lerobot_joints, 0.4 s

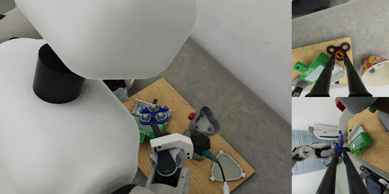R joints -7 -13 34 -10 79 -9 27, 206 29 133, 42 85 -30, -3 -32 -95, 7. L joints -79 32 -132 3 54 -31 -14, 184 168 26, -1 0 -100, 24 97 0, 17. Camera -46 -261 819, 34 44 -83, 79 -61 0
{"right_j1.pos": -6.9, "right_j2.pos": -12.9, "right_j3.pos": 33.6, "right_j4.pos": -9.8, "right_j5.pos": 79.1, "right_j6.pos": -9.3, "right_j7.pos": 26.9, "right_grip.pos": 16, "left_j1.pos": -79.2, "left_j2.pos": 32.5, "left_j3.pos": -131.8, "left_j4.pos": 3.1, "left_j5.pos": 53.5, "left_j6.pos": -31.0, "left_j7.pos": -13.5, "left_grip.pos": 38}

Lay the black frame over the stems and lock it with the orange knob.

{"right_j1.pos": -6.9, "right_j2.pos": -12.9, "right_j3.pos": 33.6, "right_j4.pos": -9.8, "right_j5.pos": 79.1, "right_j6.pos": -9.3, "right_j7.pos": 26.9, "right_grip.pos": 0, "left_j1.pos": -80.4, "left_j2.pos": 33.6, "left_j3.pos": -131.6, "left_j4.pos": 0.6, "left_j5.pos": 53.5, "left_j6.pos": -31.9, "left_j7.pos": -13.8, "left_grip.pos": 0}
